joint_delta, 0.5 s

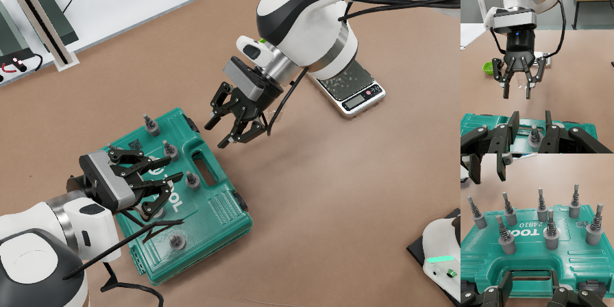R joints -14 17 37 -130 66 138 -121, 466 -158 155, -3 79 -61, 100 0 -4, 52. L joints 23 64 -89 -132 -48 202 115, 409 -30 239, 6 -88 -47, -100 -7 0, 36. Camera 152 15 810, 36 -24 -90, -53 -85 1

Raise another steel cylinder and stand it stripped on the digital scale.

R452473605437609525409499 L500500500500500500500499
